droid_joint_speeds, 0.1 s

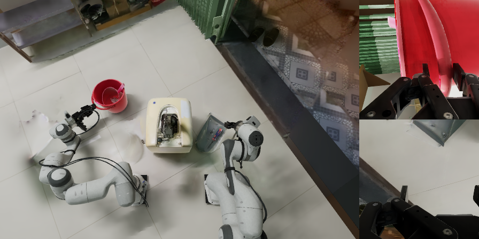R joints -5 -63 -6 -160 -3 127 -7, 354 -362 412, 49 -2 -87, -1 100 -2, 88. L joints -77 -73 117 -103 -24 124 33, 563 618 163, 68 -72 -13, -6 13 -99, 37. Camera 2 12 1564, 31 -3 -95, -1 -100 3

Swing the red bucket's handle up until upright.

[0.00, 0.00, 0.00, 0.00, 0.00, 0.00, 0.00, 0.00, 0.10, 0.22, -0.16, -0.11, 0.00, 0.04, -0.09, 0.58]
